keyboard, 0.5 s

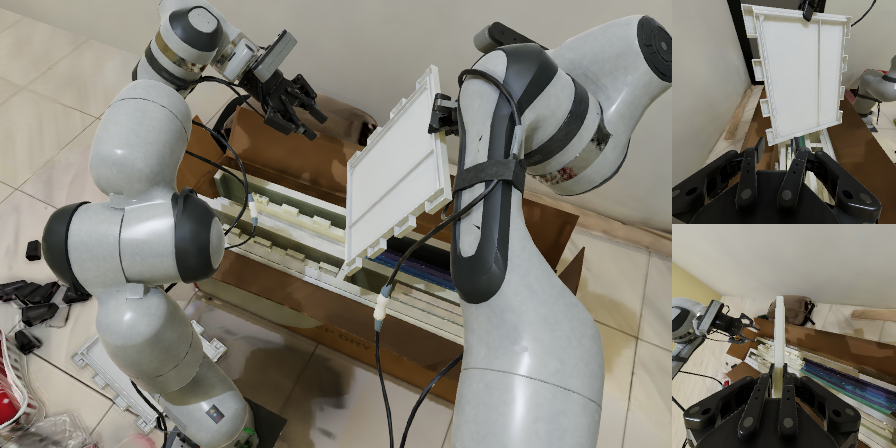R 168 542 570, -39 77 51, 89 45 0, 17. L -40 684 723, 75 58 -32, -40 1 -92, 50. Camera 1282, 0 82 57, 100 0 0

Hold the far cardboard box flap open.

R> d4 f3 w11 i1 q9 l4 x17 L> a11 f23 w54 x1
